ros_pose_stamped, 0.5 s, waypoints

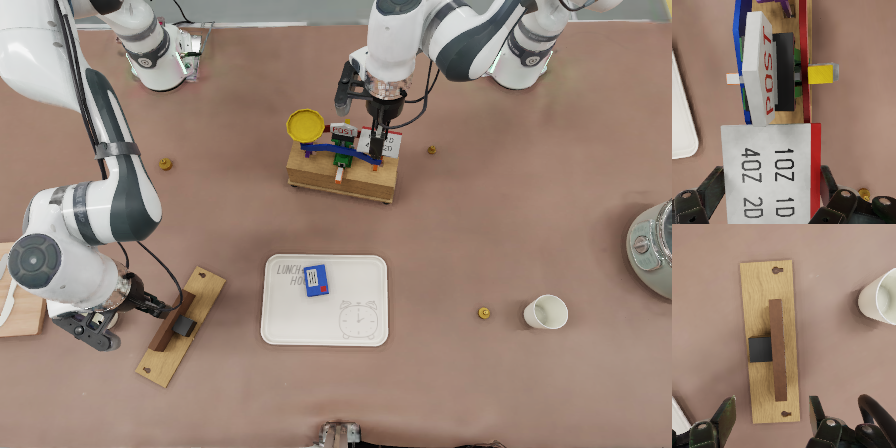R 719 -381 181, -1 1 -100, -43 -90 0, 60. L 365 97 216, 14 -2 -99, -97 19 -14, 74. Camera 852 20 1050, -33 -2 -94, -1 100 -2
right_pose: {position: {x: 0.7189, y: -0.3807, z: 0.1812}, orientation: {x: -0.975, y: 0.222, z: 0.003, w: 0.002}}
right_gripper: {position: 0.0598}
left_pose: {position: {x: 0.3647, y: 0.0974, z: 0.2159}, orientation: {x: -0.633, y: 0.771, z: -0.053, w: 0.047}}
left_gripper: {position: 0.0736}

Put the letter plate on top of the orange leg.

right_pose: {position: {x: 0.7189, y: -0.3808, z: 0.1810}, orientation: {x: -0.975, y: 0.221, z: 0.003, w: 0.001}}
right_gripper: {position: 0.0604}
left_pose: {position: {x: 0.3654, y: 0.0988, z: 0.2208}, orientation: {x: -0.633, y: 0.771, z: -0.055, w: 0.051}}
left_gripper: {position: 0.0337}
